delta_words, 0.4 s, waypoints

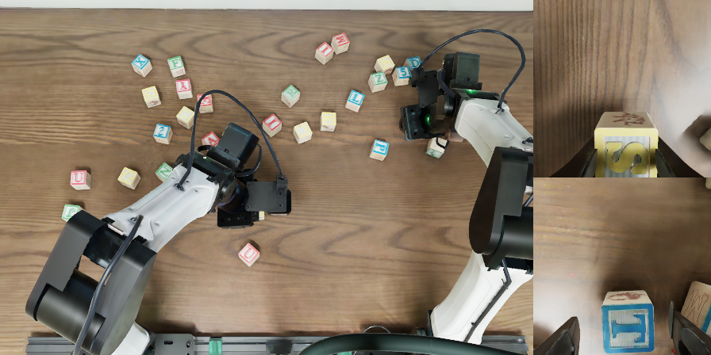R 324 872 428, -6 94 35, 99 0 17, 53. L -12 862 236, 35 94 2, 0 2 -100, 30. Camera 911, 1 94 33, 100 -2 0

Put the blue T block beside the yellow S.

R right 3 down 11 near 1 tipnear 1 close 1 L left 1 down 20 away 1 tipnear 2 tipleft 1 close 6
